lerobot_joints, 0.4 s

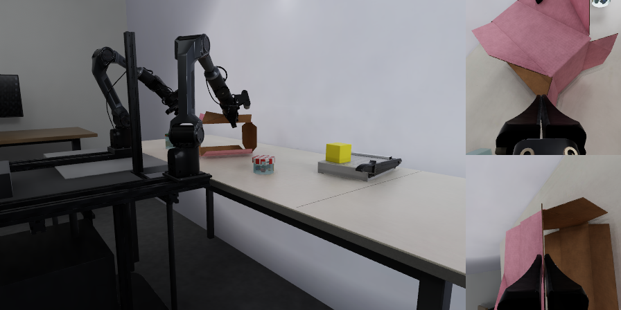R joints 37 97 -58 57 -1 11, 389 -32 169, 69 46 -56, -22 -60 -77, 3. L joints 4 69 -33 -57 42 110, 271 186 170, 47 -52 -71, -86 -45 -24, 0. Camera -471 -1174 271, 58 79 -18, 80 -60 -1
{"right_j1.pos": 36.7, "right_j2.pos": 97.4, "right_j3.pos": -57.7, "right_j4.pos": 57.3, "right_j5.pos": -1.1, "right_j6.pos": 11.4, "right_grip.pos": 3, "left_j1.pos": 4.1, "left_j2.pos": 69.1, "left_j3.pos": -33.1, "left_j4.pos": -56.9, "left_j5.pos": 41.6, "left_j6.pos": 109.6, "left_grip.pos": 0}

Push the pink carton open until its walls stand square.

{"right_j1.pos": 33.5, "right_j2.pos": 102.6, "right_j3.pos": -71.2, "right_j4.pos": 26.4, "right_j5.pos": 17.8, "right_j6.pos": 26.0, "right_grip.pos": 0, "left_j1.pos": 5.1, "left_j2.pos": 69.5, "left_j3.pos": -33.1, "left_j4.pos": -57.6, "left_j5.pos": 44.8, "left_j6.pos": 109.8, "left_grip.pos": 0}
